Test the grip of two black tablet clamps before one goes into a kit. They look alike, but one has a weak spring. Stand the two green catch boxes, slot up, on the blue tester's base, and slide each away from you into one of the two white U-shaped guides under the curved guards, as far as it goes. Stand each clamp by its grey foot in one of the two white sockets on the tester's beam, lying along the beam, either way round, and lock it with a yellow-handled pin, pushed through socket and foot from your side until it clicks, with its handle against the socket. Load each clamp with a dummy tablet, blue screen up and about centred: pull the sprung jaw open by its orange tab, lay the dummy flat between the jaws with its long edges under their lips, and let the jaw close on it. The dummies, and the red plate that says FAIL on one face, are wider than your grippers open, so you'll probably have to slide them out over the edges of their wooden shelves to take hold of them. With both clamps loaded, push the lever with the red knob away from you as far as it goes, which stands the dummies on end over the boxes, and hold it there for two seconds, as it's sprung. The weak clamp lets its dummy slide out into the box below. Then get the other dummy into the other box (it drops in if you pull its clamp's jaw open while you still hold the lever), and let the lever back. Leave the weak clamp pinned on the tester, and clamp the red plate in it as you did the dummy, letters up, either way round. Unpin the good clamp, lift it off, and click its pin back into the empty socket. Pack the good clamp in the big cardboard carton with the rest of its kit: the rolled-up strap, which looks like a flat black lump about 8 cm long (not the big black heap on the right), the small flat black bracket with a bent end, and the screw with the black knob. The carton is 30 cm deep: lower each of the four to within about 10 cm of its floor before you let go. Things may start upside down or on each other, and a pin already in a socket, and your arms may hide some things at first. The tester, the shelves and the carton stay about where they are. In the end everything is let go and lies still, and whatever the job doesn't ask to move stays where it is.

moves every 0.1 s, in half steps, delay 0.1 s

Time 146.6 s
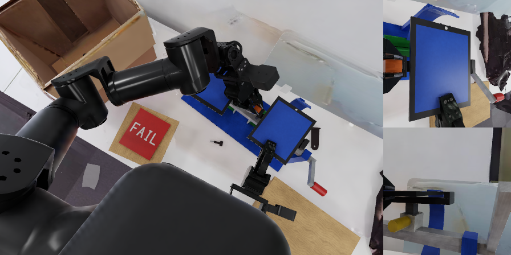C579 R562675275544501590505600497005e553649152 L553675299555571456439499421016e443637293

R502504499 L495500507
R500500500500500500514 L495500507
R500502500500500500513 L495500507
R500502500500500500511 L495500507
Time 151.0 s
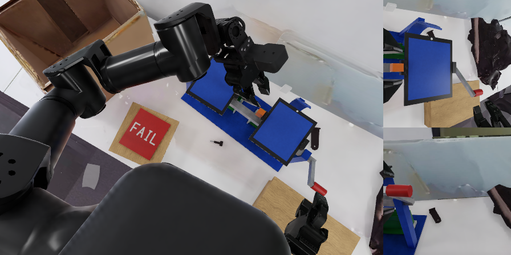C579 R586668237552552568469585458041e571619128 L551656301555571457439499421035e443632298

R504496500
hold
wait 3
R515508515492500506500
R528520531484500513500
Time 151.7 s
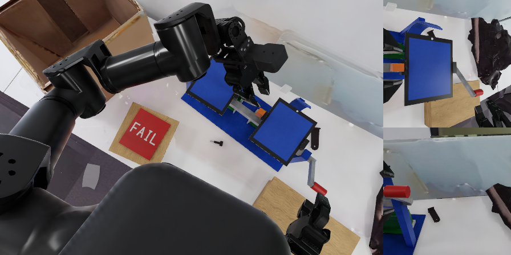C579 R587668237551555566467584456041e573620129 L551656302555571457439499421035e443632298

R537516544486500512500
R538516546486500512500
R525504530491500505500
R513490516e498510508
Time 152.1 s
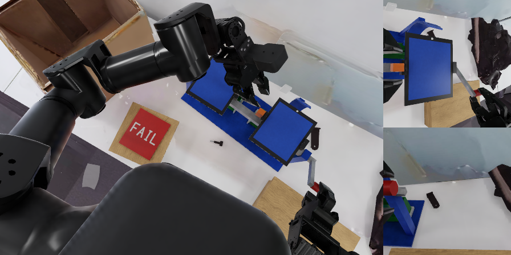C579 R593673244545567559459574447041e577625136 L551656302555571456439499421035e442632298

R499498503502500499471e492504498
R502500499500500500471
R502502499500500500481
R504494503502500499493
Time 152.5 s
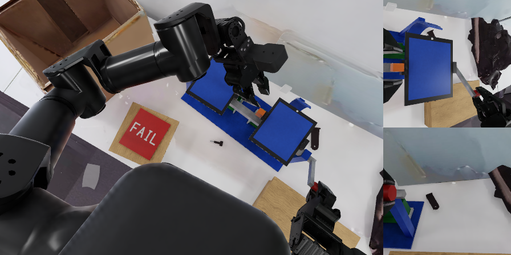C579 R593674245545568558459574446020e577626137 L551656302555571456439499421035e442632298

R504494503502500499493
R504494503501500497493
R517478520
R532462540
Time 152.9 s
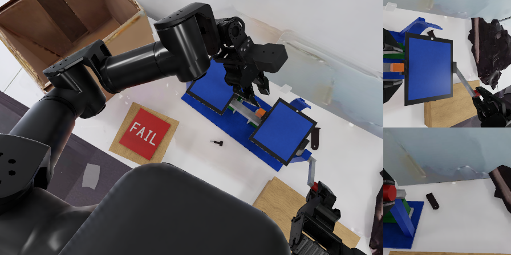C579 R593673245545568558458573446020e578627138 L551656302555571456439499421035e442632298

R545454555504500495490
R548456561505500497490
R548468561
R548478561e508528545
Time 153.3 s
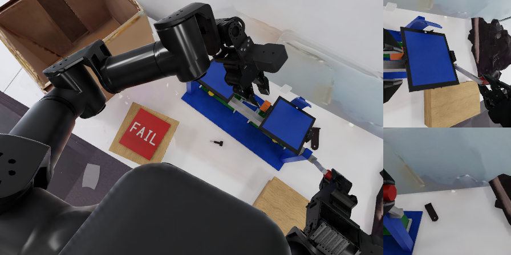C579 R601667254545568558458573446020e582630145 L551656302555571456439499421035e442632298

R547492559e503530544
R546502557
R544514554
R539518547
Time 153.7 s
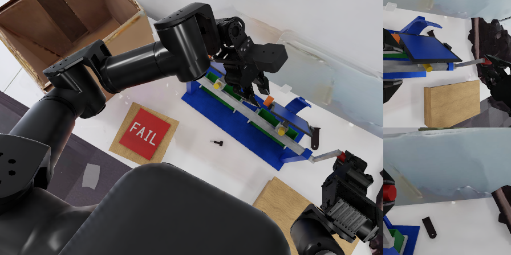C579 R610666266545567559459574447020e584635154 L551656302555571456439499421035e442632298

R525516530
R521518523
R518520522
R515516515
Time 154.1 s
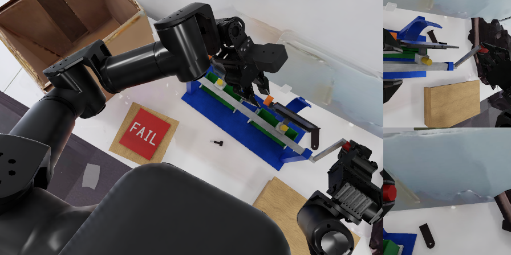C579 R615669273545567559459575447020e585638160 L551656302555571456439499421035e442632298

R513516511
R510516511
R509516509
R506512503
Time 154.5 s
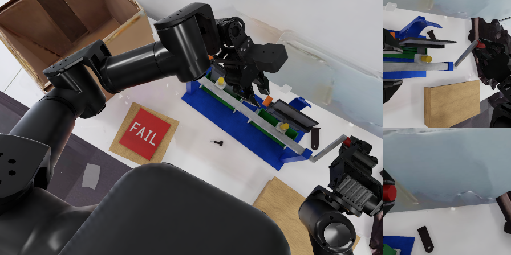C579 R617671276546567559459575447020e585639163 L551656302555571456439499421035e442632298

R506512503
R506512503e490508503
R506512503e491508505
R506512503
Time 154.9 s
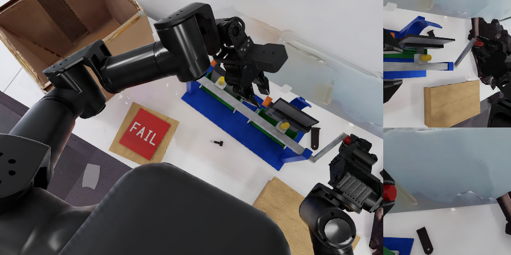C579 R618672277546567559460575447020e584640164 L551656302555571456439499421035e442632298

R506512503
R503510501
R502506499
R501506497
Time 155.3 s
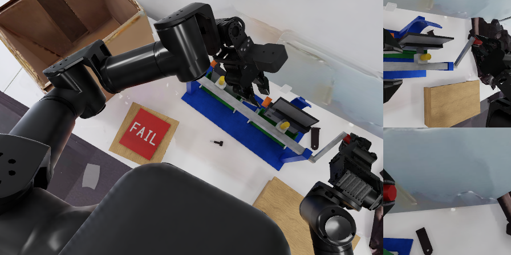C579 R619674278545567559459575447020e584641165 L551656302555571456439499421035e443632298

R501506497
R501506497
R501506497
R501506497
R501506497
R501506497
R501506497
R501506497
R501506497
R501506497
R501506497
R501506497
R501506497
R501506497
R501506497
R501506497
R501506497
R501506497
R501506497
R501506497
R501506497
R501506497
R501506497
R501506497
R501506497 L509524513502498504507
R501506497 L519550526506496506507
R501506497 L522556529506498508505
R501506497 L524556528506498511505
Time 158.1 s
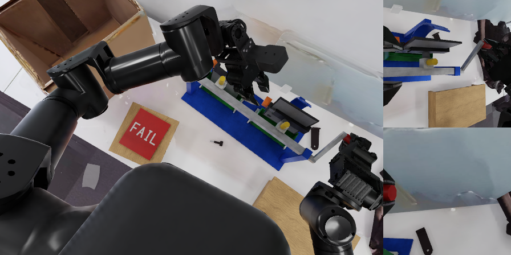C579 R619674278545567559459575447020e584641165 L552663305554574459440499420040e445632298

R501506497 L525556530507496510505
R501506497 L523550526506498508500
R501506497 L513530516
R501506497 L512524514504498503500
